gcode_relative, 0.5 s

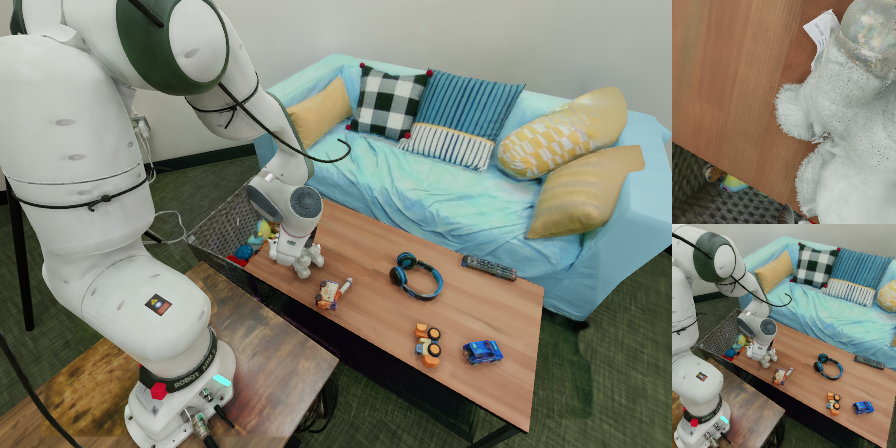R 396 110 120, 21 45 -87, -87 -32 -37, 71. Camera 3 -359 820, 56 40 -73, 58 -82 0

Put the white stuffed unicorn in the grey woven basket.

G91 G1 X-0.4 Y1.9 Z-36.0 A0.0 B0.0 C0.0 S70.2
